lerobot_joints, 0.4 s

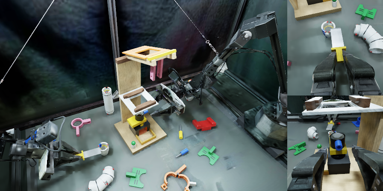R joints -52 31 36 -61 -77 21, 224 -50 101, -13 99 -3, 99 13 -1, 44. L joints 74 2 62 98 -56 -32, 172 236 60, -9 -83 -56, -99 10 1, 10. Camera -225 189 633, 67 -32 -67, -42 -91 1
{"right_j1.pos": -52.3, "right_j2.pos": 31.0, "right_j3.pos": 35.5, "right_j4.pos": -61.5, "right_j5.pos": -77.1, "right_j6.pos": 20.6, "right_grip.pos": 64, "left_j1.pos": 73.9, "left_j2.pos": 1.5, "left_j3.pos": 62.4, "left_j4.pos": 97.8, "left_j5.pos": -55.6, "left_j6.pos": -32.3, "left_grip.pos": 14}

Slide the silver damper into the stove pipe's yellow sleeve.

{"right_j1.pos": -52.3, "right_j2.pos": 31.0, "right_j3.pos": 35.5, "right_j4.pos": -61.5, "right_j5.pos": -77.1, "right_j6.pos": 20.6, "right_grip.pos": 65, "left_j1.pos": 69.4, "left_j2.pos": 1.7, "left_j3.pos": 60.4, "left_j4.pos": 90.8, "left_j5.pos": -53.4, "left_j6.pos": -32.2, "left_grip.pos": 0}
